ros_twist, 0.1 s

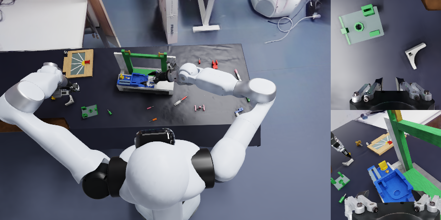R 545 60 143, 28 79 -55, 78 -52 -34, 89. L 539 487 76, 19 2 -98, 5 100 3, 28. Camera -28 -21 1167, 34 -2 -94, -9 -100 -1

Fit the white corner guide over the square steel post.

right_twist: {linear: {x: 0.000, y: 0.000, z: 0.000}, angular: {x: 0.00, y: 0.00, z: 0.00}}
right_gripper: {position: 0.090}
left_twist: {linear: {x: -0.017, y: 0.083, z: -0.014}, angular: {x: -0.04, y: -0.14, z: 0.61}}
left_gripper: {position: 0.027}
